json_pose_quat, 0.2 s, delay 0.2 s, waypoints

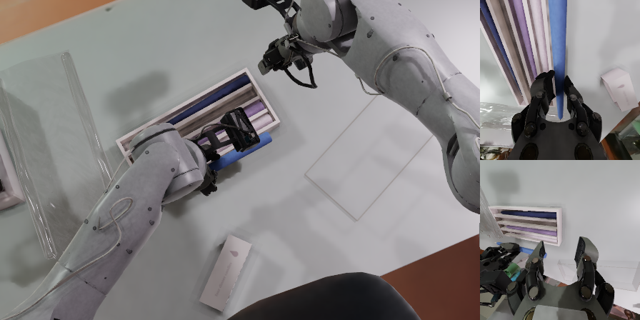R 577 -154 123, 10 32 -94, 22 -93 -30, 61. L 437 17 74, 9 -24 -97, -98 -22 -4, 16. Camera 192 33 1288, 20 -6 -98, -29 -96 0
{"right": {"position": [0.577, -0.154, 0.123], "rotation": [0.158, -0.980, -0.102, -0.068], "gripper": 0.061}, "left": {"position": [0.437, 0.017, 0.074], "rotation": [0.066, 0.771, -0.623, 0.112], "gripper": 0.016}}

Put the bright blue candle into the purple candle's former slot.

{"right": {"position": [0.576, -0.154, 0.123], "rotation": [0.156, -0.981, -0.095, -0.067], "gripper": 0.060}, "left": {"position": [0.491, 0.021, 0.074], "rotation": [0.047, 0.772, -0.622, 0.121], "gripper": 0.000}}
